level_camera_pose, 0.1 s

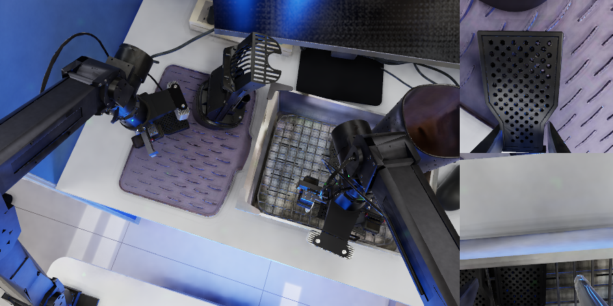R 190 709 94, -7 97 -22, -93 1 36, 81. L -176 725 278, 15 99 5, 39 -1 -92, 36. Camera 771, -1 96 30, 100 1 0
R547677273493597478407501536081 L456681319515599505539499408036

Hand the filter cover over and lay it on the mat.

R547683274493598479406501534079 L456686320515599506539500408019
